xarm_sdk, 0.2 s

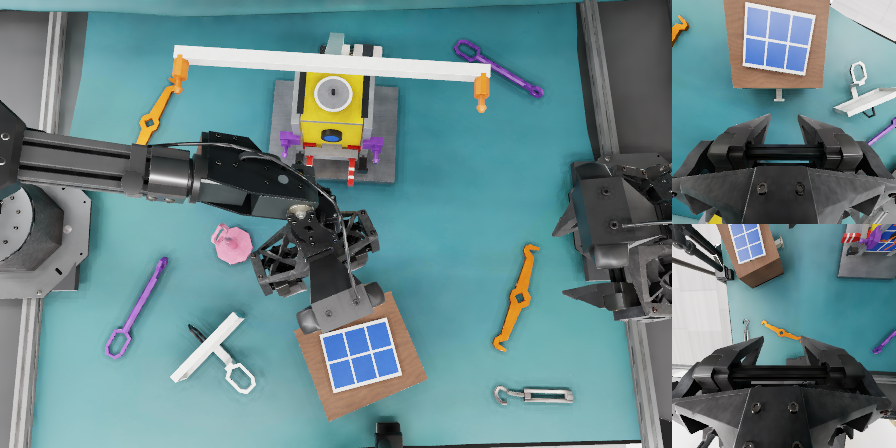R -83 -266 209, -12 39 -91, 99 0 -14, 63. L -86 15 96, -32 -9 -94, -36 93 3, 46. Camera -150 0 778, 20 -1 -98, -2 -100 0
right.set_servo_cartesian([-83.0, -266.4, 208.9, -171.5, -22.9, 86.6])
right.set_gripper_position(850)
left.set_servo_cartesian([-86.5, 14.9, 96.2, 178.3, -19.4, -158.4])
left.set_gripper_position(617)

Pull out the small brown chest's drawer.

right.set_servo_cartesian([-85.6, -265.8, 214.3, -171.2, -23.8, 86.9])
left.set_servo_cartesian([-85.1, 11.0, 108.0, 179.7, -20.2, -158.5])
left.set_gripper_position(608)
